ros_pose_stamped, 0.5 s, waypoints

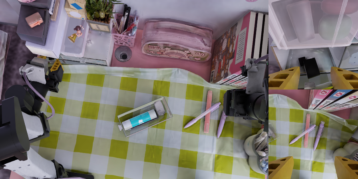R 277 -231 232, 27 3 -96, 11 -99 -1, 52. L 362 321 64, 97 -10 -21, -10 -99 2, 39. Camera 106 16 955, 22 3 -97, 14 -99 0
right_pose: {position: {x: 0.2770, y: -0.2313, z: 0.2323}, orientation: {x: -0.989, y: -0.053, z: -0.138, w: 0.010}}
right_gripper: {position: 0.0515}
left_pose: {position: {x: 0.3619, y: 0.3212, z: 0.0645}, orientation: {x: 0.776, y: -0.032, z: 0.629, w: 0.040}}
left_gripper: {position: 0.0387}

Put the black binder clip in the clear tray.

right_pose: {position: {x: 0.2769, y: -0.2324, z: 0.2383}, orientation: {x: -0.987, y: -0.047, z: -0.153, w: 0.008}}
right_gripper: {position: 0.0531}
left_pose: {position: {x: 0.3708, y: 0.3255, z: 0.0656}, orientation: {x: 0.773, y: -0.031, z: 0.633, w: 0.031}}
left_gripper: {position: 0.0079}
